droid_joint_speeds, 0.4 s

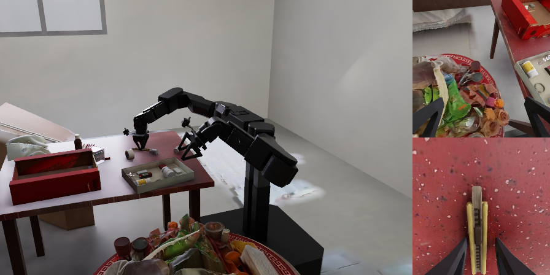R joints -99 61 108 -96 -114 -65 67, 543 -404 26, 0 -1 -100, -54 -84 1, 35. L joints 94 -72 -66 132 85 50 -69, 511 291 256, 78 -14 -61, -17 -98 0, 99. Torso joints 204. Base. Camera 901 1557 803, -34 -88 -34, -93 36 0

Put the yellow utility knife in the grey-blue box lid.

[0.07, 0.01, -0.08, 0.00, 0.02, -0.01, 0.00, 0.63, 0.00, 0.00, 0.00, 0.00, 0.00, 0.00, 0.00, 0.01, 0.000, 0.000, 0.000, 0.000]
